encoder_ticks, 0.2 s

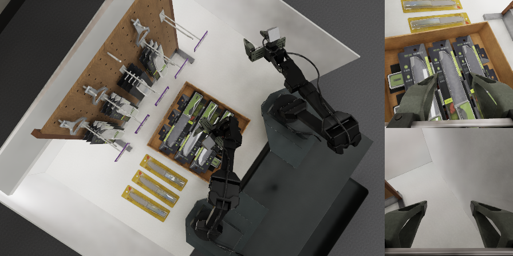R joints -29 -37 60 3 10 3, 288 -433 272, 75 -35 -56, -48 -87 -9, 68. L joints -67 29 10 -149 -82 19, 229 23 124, 30 59 -75, 95 -24 19, 54. Camera 251 54 1436, 3 -4 -100, -82 -57 0
1713,1624,2732,2077,2159,2080,68,1286,2380,2162,355,1118,2267,54

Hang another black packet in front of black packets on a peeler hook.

1713,1624,2732,2077,2159,2080,69,1301,2374,2203,248,1164,2247,55
